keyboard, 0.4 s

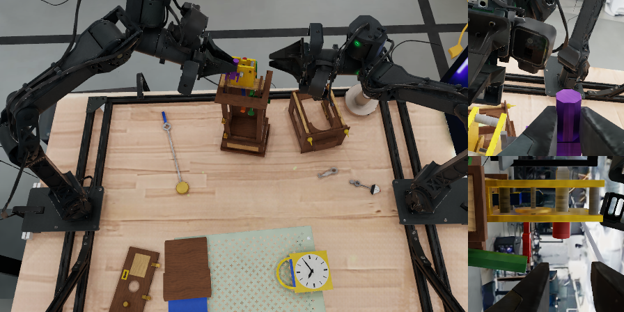R 66 659 526, -100 -1 4, 1 -100 1, 20. L -28 590 462, 94 32 -14, -7 -21 -97, 11. Camera 1009, -3 91 41, 100 4 0

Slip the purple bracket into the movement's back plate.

R> x1 L> d13 r19 w33 i6 e3 l8 x11
